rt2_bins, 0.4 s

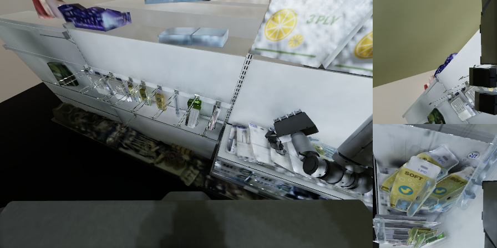R 360 -514 140, -36 -57 -74, -59 75 -29, 138, tips -103 -8 162, -194 -156 134, -172 -180 136, -51 -80 42, -35 -101 42. L 44 400 102, 64 63 44, 58 -77 26, 57, tips -107 50 146, -128 110 145, -103 127 148, -47 84 40, -28 103 41. Base. Camera 36 -1 687, 63 0 -77, 0 -100 0

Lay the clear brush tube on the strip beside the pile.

0 130 127 128 128 128 128 40 128 128 128 128 128 128 128 128 128 128 128 128 128 128 128 128 128 128 128 128 128 170 128 128 128 128 128 128 128 128 128 128 128 128 128 128 128 128 128 128
